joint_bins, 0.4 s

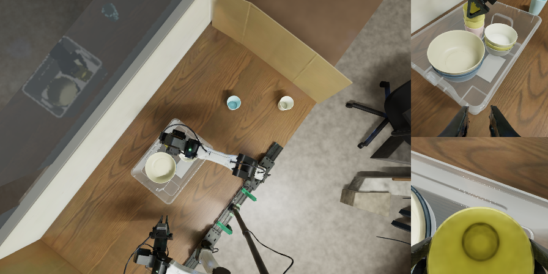R joints 18 115 93 -33 -1 -3, 500 -92 150, 53 20 -82, 34 -94 -1, 77. L joints 21 72 62 -60 59 68, 281 208 260, 48 -73 -49, -83 -55 1, 20. Camera 307 -146 1443, 5 -6 -100, -79 -61 0

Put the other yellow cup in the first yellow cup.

128 129 129 128 129 128 247 128 128 128 128 128 128 56
